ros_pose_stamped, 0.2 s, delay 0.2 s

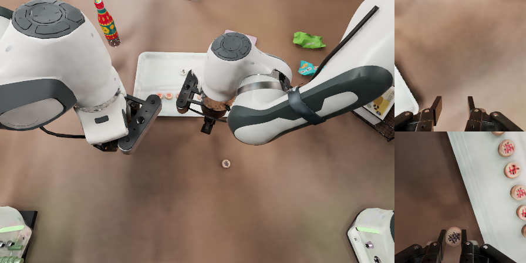R 321 -55 44, 4 3 -100, 94 -33 3, 24. L 223 165 167, 0 1 -100, -90 44 0, 41. Camera 0 0 700, 41 -2 -91, 0 -100 2
right_pose: {position: {x: 0.3210, y: -0.0545, z: 0.0442}, orientation: {x: -0.815, y: -0.579, z: -0.023, w: 0.001}}
right_gripper: {position: 0.0239}
left_pose: {position: {x: 0.2226, y: 0.1646, z: 0.1668}, orientation: {x: -0.527, y: 0.850, z: 0.004, w: 0.003}}
left_gripper: {position: 0.0407}

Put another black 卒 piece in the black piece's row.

right_pose: {position: {x: 0.3920, y: -0.0523, z: 0.0536}, orientation: {x: -0.842, y: -0.539, z: -0.019, w: 0.006}}
right_gripper: {position: 0.0000}
left_pose: {position: {x: 0.2180, y: 0.0917, z: 0.1292}, orientation: {x: -0.355, y: 0.935, z: 0.001, w: -0.001}}
left_gripper: {position: 0.0412}
